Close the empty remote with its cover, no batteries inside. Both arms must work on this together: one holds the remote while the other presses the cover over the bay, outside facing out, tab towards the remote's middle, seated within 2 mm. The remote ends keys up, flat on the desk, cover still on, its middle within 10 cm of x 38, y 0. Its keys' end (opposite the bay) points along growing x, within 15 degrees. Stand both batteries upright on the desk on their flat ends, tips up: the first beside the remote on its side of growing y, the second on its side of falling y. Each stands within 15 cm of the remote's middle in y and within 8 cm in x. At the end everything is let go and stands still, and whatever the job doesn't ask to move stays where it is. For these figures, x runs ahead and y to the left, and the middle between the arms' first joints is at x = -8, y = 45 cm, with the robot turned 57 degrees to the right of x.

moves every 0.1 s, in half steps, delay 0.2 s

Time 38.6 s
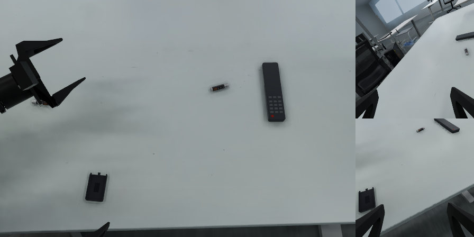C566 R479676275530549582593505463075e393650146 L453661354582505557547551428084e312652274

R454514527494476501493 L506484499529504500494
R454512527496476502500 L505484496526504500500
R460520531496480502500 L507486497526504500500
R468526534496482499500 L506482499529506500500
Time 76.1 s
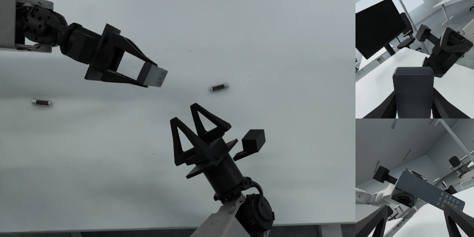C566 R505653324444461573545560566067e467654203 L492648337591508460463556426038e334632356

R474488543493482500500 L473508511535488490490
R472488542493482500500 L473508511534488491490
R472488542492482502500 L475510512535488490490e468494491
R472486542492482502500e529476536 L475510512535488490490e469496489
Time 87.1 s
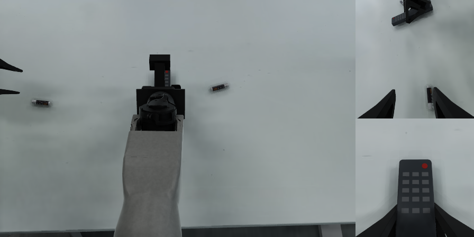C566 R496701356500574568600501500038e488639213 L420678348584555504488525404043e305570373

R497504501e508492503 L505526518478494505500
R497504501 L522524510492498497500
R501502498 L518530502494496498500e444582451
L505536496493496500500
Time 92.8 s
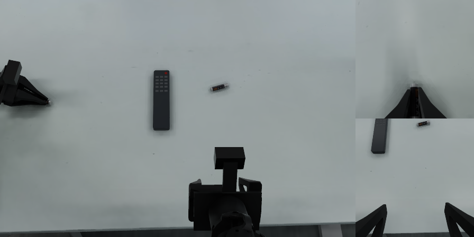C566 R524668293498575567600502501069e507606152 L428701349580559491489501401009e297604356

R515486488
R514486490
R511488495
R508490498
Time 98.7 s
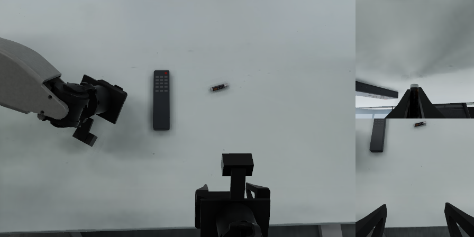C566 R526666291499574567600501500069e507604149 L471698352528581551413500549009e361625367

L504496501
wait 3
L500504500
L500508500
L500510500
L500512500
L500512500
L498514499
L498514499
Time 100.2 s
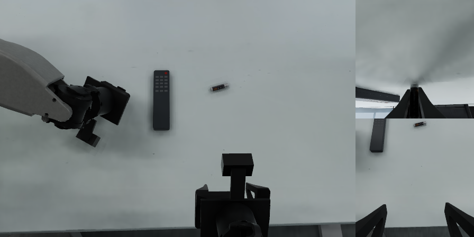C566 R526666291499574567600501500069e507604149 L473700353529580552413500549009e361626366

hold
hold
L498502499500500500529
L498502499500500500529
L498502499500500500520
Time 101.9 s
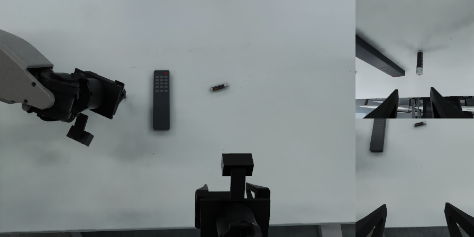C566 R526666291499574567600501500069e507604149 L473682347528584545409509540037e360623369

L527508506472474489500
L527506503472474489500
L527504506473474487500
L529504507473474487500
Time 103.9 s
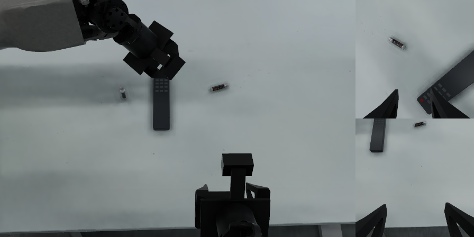C566 R526666291499574567600501500069e507604149 L505680358556583494443533425037e368646345

L531506501472474489500
L532508499472474489500
L533504498471474486500
L533504498470474487500
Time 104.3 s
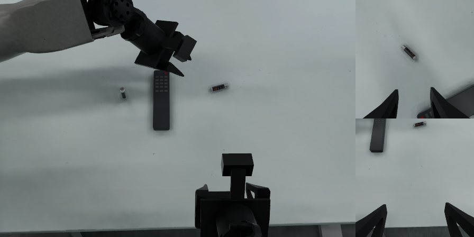C566 R526666291499574567600501500069e507604149 L511680360564576491459523412037e372651337

L531506497470474487500
L535512497472476489500
L537520495474478488500
L532532492483486493500
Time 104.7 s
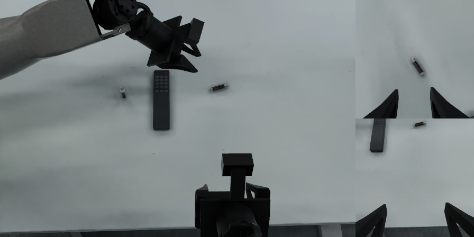C566 R526666291499574567600501500069e507604149 L518680363574567490480507402037e378655325

L524538485489494495500
L519534489494498498500
L516526498
L512516503498498499500
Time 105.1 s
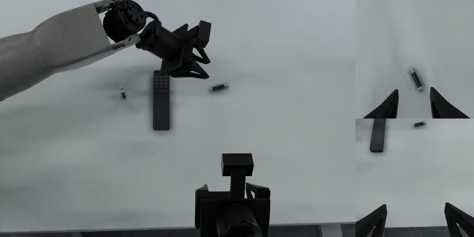C566 R526666291499574567600501500069e507604149 L522688360576565489485500401037e383657319

L511510502e514502486
L510508499e514502486
L512512493
L509514494
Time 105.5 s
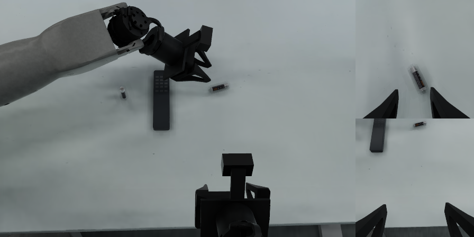C566 R526666291499574567600501500069e507604149 L523691362576564490487500401037e385657317

L508512496
L506506499
L504500498
hold
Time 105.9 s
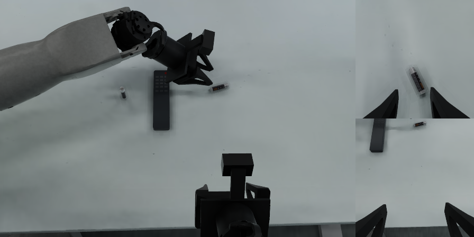C566 R526666291499574567600501500069e507604149 L524693361576564489487499401037e386657316

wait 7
L513512499
L524524497
L519520496
L517514492
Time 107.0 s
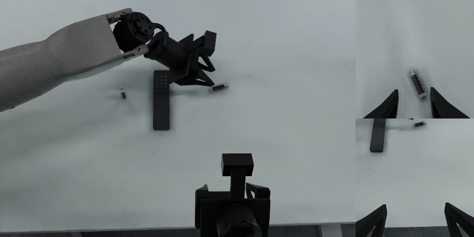C566 R526666291499574567600501500069e507604149 L526695361576564489486500401037e388657316

L516516498500502500500
L517518499
L514514497
L511510498
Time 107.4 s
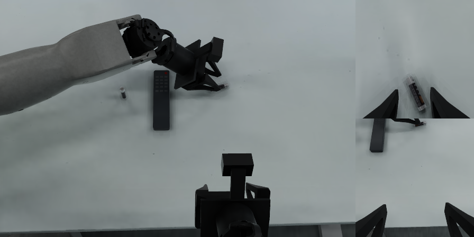C566 R526666291499574567600501500069e507604149 L529698360576564488485499401037e392656316

L507512497
L504514501
L502512501
L500510500
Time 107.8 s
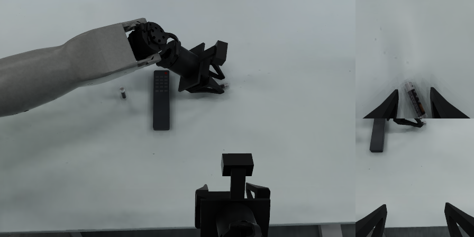C566 R526666291499574567600501500069e507604149 L531700359576564488485499401037e394655315

L499510502
L501506503500500500495
L500504500500500500495
L500504500500500500490
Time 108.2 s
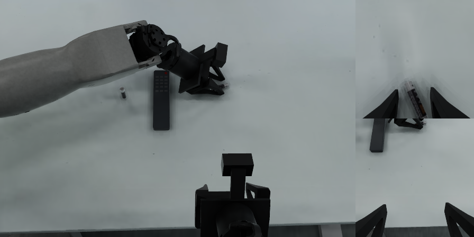C566 R526666291499574567600501500069e507604149 L531701359576564488485499401036e394655315

L497504501499500502490
L497504501499500502490
L497504501500500500490
L498504499500500500490
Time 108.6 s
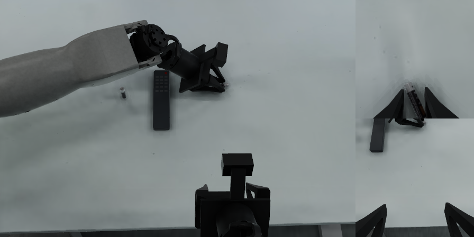C566 R526666291499574567600501500069e507604149 L532701360577563488485500401019e394655315

L498504499499500502492
L500502500499500502494
L500502500500500500495
L498502499500500500495
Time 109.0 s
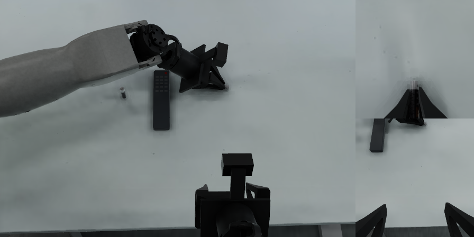C566 R526666291499574567600501500069e507604149 L532701360576563488485500401010e394655315

L498502499500500500495
L500492500500516500505
L501482498500532500500
L497488505500540500500
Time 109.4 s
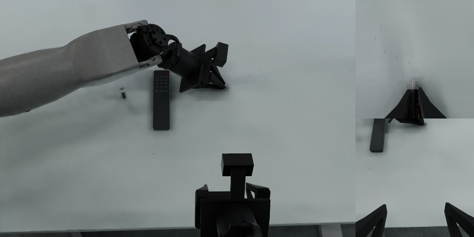C566 R526666291499574567600501500069e507604149 L532701358576563485482499402009e395654318

L500488519503536499500
L500492522503536499500
L504490512501538498500
L505490511501538498500
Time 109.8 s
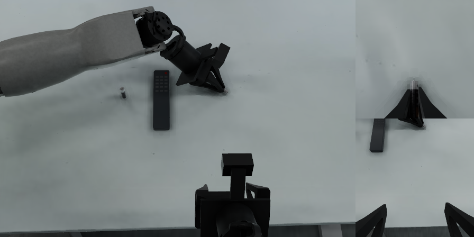C566 R526666291499574567600501500069e507604149 L530701358567564462452498413010e400648328

L505490511501538498500
L507490512501536498500
L508488510501536498500
L509488508503522499523
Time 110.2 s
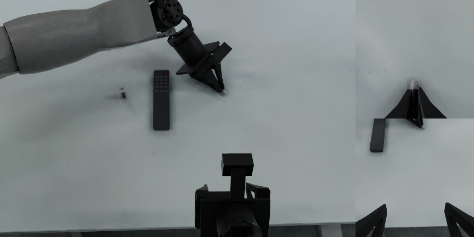C566 R526666291499574567600501500069e507604149 L530701358556563446432498427010e408641334

L511488502501508498523
L508488498512504508520
L499498497525506521506
L503496499532508524500
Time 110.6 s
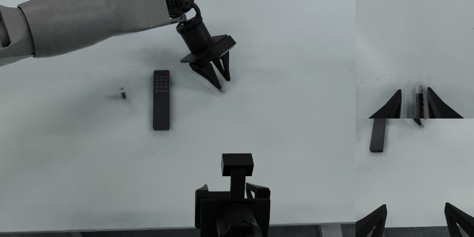C566 R526666291499574567600501500069e507604149 L531699359549566443425499434032e415634337

L506488502531508523500
L506486502531510523500
L508486503532510521500
L508488503533508519500
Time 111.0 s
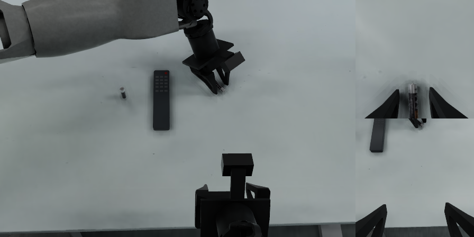C566 R526666291499574567600501500069e507604149 L530701358531585457421498439034e416633338

L506488502532508521500
L506490499532508521500
L509488497533510519500
L512488496533510519500
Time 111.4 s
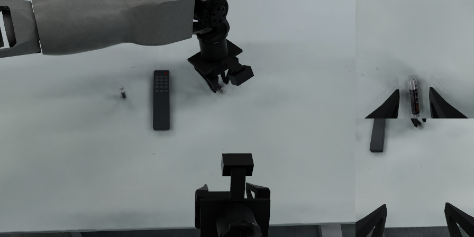C566 R526666291499574567600501500069e507604149 L529701359514596477418498443034e420629338

L509492497533508519500
L509490497533508519500
L508490496533508519500
L508488496534508518500
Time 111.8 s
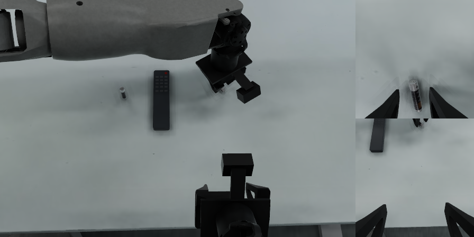C566 R526666291499574567600501500069e507604149 L530701359499600500414499448034e427625336

L509488494534510518500
L509488494534510518500
L508490496534508518500
L509490494519504508500
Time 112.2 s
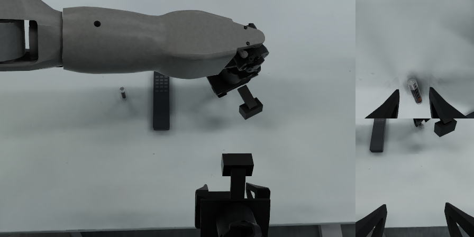C566 R526666291499574567600501500069e507604149 L529700360484595528411499454034e433622332

L510492492
L503496499
L499498504
L499500504
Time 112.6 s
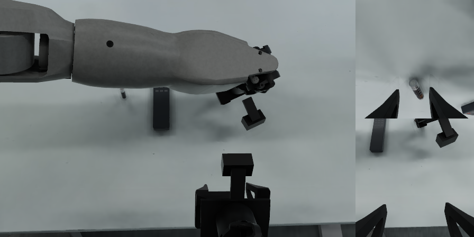C566 R526666291499574567600501500069e507604149 L531699358483593533410499456035e436621329

hold
hold
hold
hold
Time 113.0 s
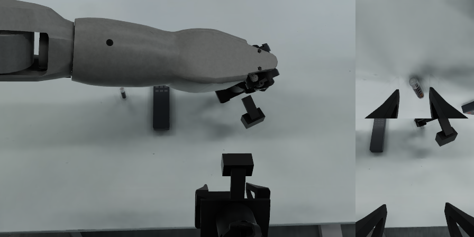C566 R526666291499574567600501500069e507604149 L531699359483593533411499455035e436620329

L498506503
L494514508500502500500
L496512507
L493514507
L494514506
L493512503
L492514502
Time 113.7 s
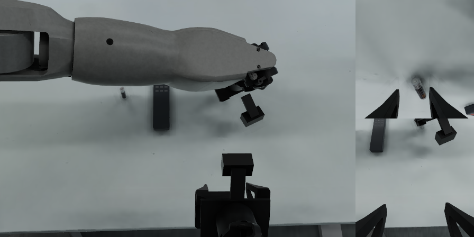C566 R526666291499574567600501500069e507604149 L530700360483593534410500455035e436621329

L491516503
L492512504
L496512502498500499495
L499512497498502499495
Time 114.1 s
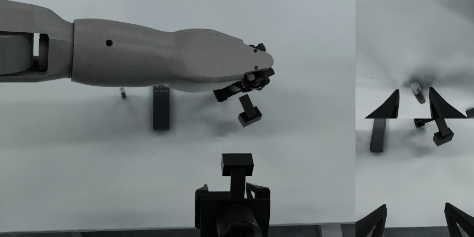C566 R526666291499574567600501500069e507604149 L529702361483593534410500456035e435621329

L499512497500502500490
L497510498500500500490
L497510501500500500490
L499510502501502498490
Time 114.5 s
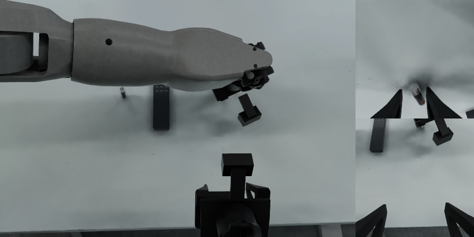C566 R526666291499574567600501500069e507604149 L529702361483593532411499455022e435621329

L500510500501502498490
L500510500501502498492
L498512499500502500495
L497510501500500500495
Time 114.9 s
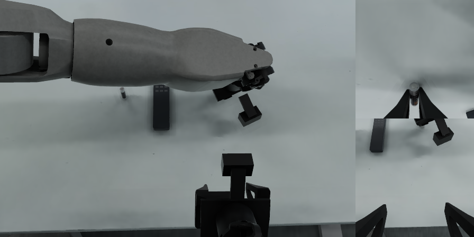C566 R526666291499574567600501500069e507604149 L530702361484593532411500455010e436621329

L497510501500500500495
L496510499500500500505
L496510499
L494510501
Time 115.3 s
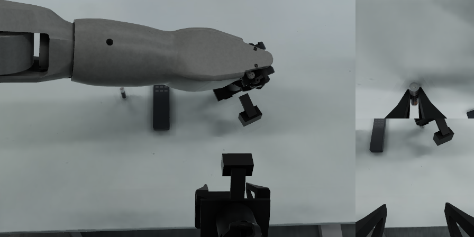C566 R526666291499574567600501500069e507604149 L530702361484593532411500455010e436621329

L497510498
L497510498
L497510498
L496510499
L496510499
L497510498
L497510498
L495496497497502498500
L495482497493500496500
L488462500486498493500
L489442502478498490500
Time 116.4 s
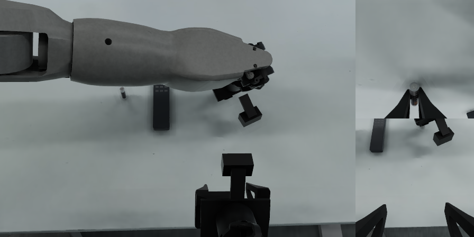C566 R526666291499574567600501500069e507604149 L529701359486595529410500456010e432622332

L489446505471498486500
L487458508469498482500
L484472502467498481500
L477488495467500485500
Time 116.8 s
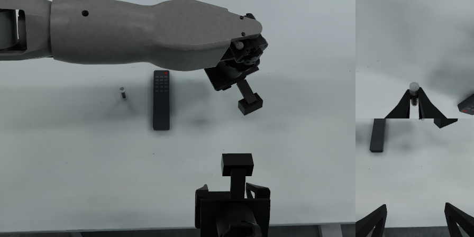C566 R526666291499574567600501500069e507604149 L530690359496599511411501454010e425624340

L478492493467500485500
L484484495466500482500e454512527
L487480494464498481500e456512526
L483480501468498484500
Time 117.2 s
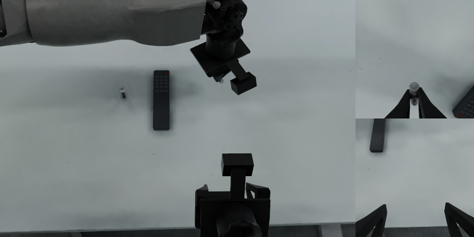C566 R526666291499574567600501500069e507604149 L527687356508599486411501453010e416627345

L486484503469498482500
L486494493466500482500
L482510491465500484500
L483516489465500484500
